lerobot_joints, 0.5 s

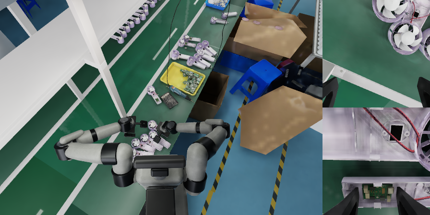R joints -53 35 -90 -109 -42 22 -65, 337 -34 31, 9 -5 -99, 56 83 1, 42. L joints -53 73 -74 -141 -7 58 -57, 312 187 153, 3 1 -100, -100 -1 -3, 89. Camera -134 -6 1245, 49 -1 -87, -2 -100 0
{"right_j1.pos": -52.9, "right_j2.pos": 35.2, "right_j3.pos": -89.7, "right_j4.pos": -109.1, "right_j5.pos": -41.6, "right_j6.pos": 21.7, "right_j7.pos": -65.2, "right_grip.pos": 47, "left_j1.pos": -53.1, "left_j2.pos": 73.3, "left_j3.pos": -73.7, "left_j4.pos": -141.1, "left_j5.pos": -7.4, "left_j6.pos": 58.0, "left_j7.pos": -56.7, "left_grip.pos": 99}

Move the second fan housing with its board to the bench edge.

{"right_j1.pos": -57.6, "right_j2.pos": 39.2, "right_j3.pos": -88.7, "right_j4.pos": -115.1, "right_j5.pos": -38.5, "right_j6.pos": 21.2, "right_j7.pos": -67.5, "right_grip.pos": 48, "left_j1.pos": -53.1, "left_j2.pos": 73.3, "left_j3.pos": -73.7, "left_j4.pos": -141.1, "left_j5.pos": -7.4, "left_j6.pos": 58.0, "left_j7.pos": -56.7, "left_grip.pos": 99}
